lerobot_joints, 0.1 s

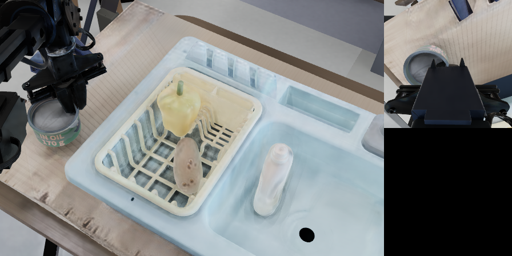R joints 29 17 5 1 69 -35, 315 175 66, 0 0 -100, 89 -45 0, 6. Camera 33 -171 566, 51 30 -80, 51 -86 0
{"j1.pos": 29.2, "j2.pos": 16.9, "j3.pos": 5.0, "j4.pos": 0.6, "j5.pos": 69.1, "j6.pos": -34.6, "grip.pos": 11}

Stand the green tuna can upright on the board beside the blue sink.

{"j1.pos": 29.4, "j2.pos": 17.4, "j3.pos": 5.8, "j4.pos": 0.2, "j5.pos": 67.1, "j6.pos": -33.7, "grip.pos": 0}
